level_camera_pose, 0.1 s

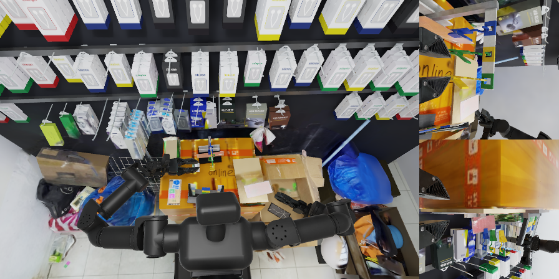R 397 1267 334, -86 -1 50, 1 -100 0, 31. L -66 1127 460, 95 26 18, 19 0 -98, 30. Camera 1275, 0 88 48, 100 0 0
R599817334414499550501400500031 L484782365595526518519500402030

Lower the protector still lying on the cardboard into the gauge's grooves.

R599817334413499550501400500032 L484782365595526518519500402031
